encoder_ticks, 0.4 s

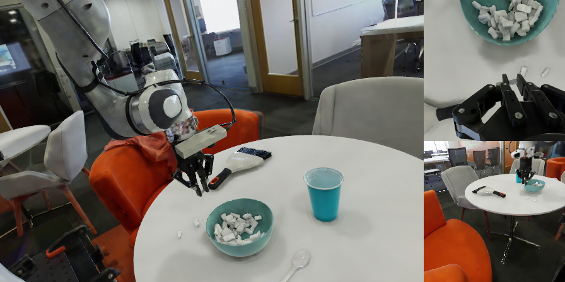R joints -21 29 16 -131 -39 155 -58, 515 -34 102, 1 -13 -99, -100 8 -2, 21. Camera 177 -604 535, 54 74 -40, 73 -65 -22
1807,2375,2228,560,1604,3810,1391,21

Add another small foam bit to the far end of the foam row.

1862,2475,2181,622,1570,3836,1435,0
